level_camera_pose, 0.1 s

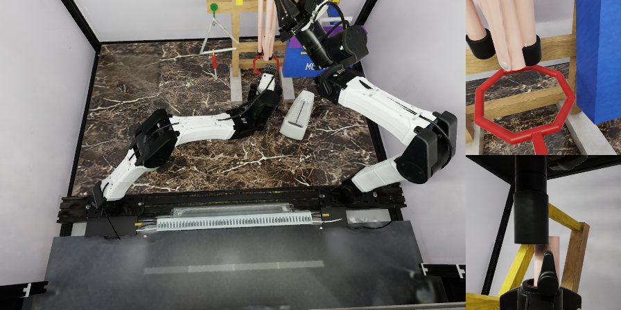R 99 369 539, -64 -54 55, 73 -20 66, 17. L 115 707 560, 24 19 95, 97 2 -25, 51. Camera 878, -1 92 38, 100 1 0
R525592385436446555573480566017 L529677390524519595597502475051

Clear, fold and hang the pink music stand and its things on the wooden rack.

R525592385436446555573480566000 L528674390523518596597503476010
